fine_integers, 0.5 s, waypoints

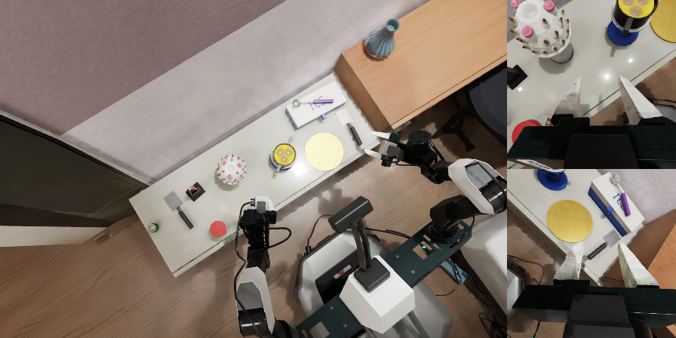R 335 -292 163, 75 31 -58, 57 -74 34, 56. L 396 137 133, 55 -44 -71, -62 -79 1, 56. Camera 350 197 1418, 12 -8 -99, -59 -81 0
33455,-29164,16251,25462,11163,14310,5615,39609,13747,13257,25395,-8771,10514,5643

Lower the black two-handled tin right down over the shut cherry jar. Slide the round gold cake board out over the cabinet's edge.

35054,-27484,16295,23767,14500,14305,4050,42980,6636,12300,23606,-11408,9803,3571
